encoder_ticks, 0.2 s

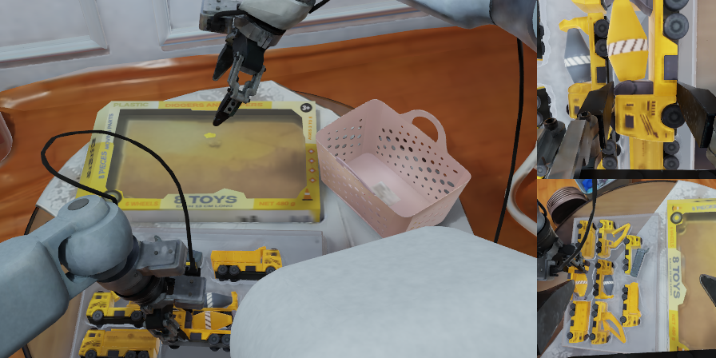R joints -107 -74 61 65 98 -25 -66, 584 -37 399, 4 51 -86, 96 -26 -11, 100. L joints -20 -43 67 -103 -18 29 62, 416 77 96, -4 -29 -95, -93 35 -7, 47. Camera -49 97 1043, 58 -20 -79, -32 -95 0
833,1203,2739,2791,3167,1759,1294,100,1823,1560,2809,879,1845,2382,2758,47

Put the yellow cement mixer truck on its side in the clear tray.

833,1203,2739,2791,3167,1759,1294,101,1830,1542,2810,916,1830,2379,2777,3
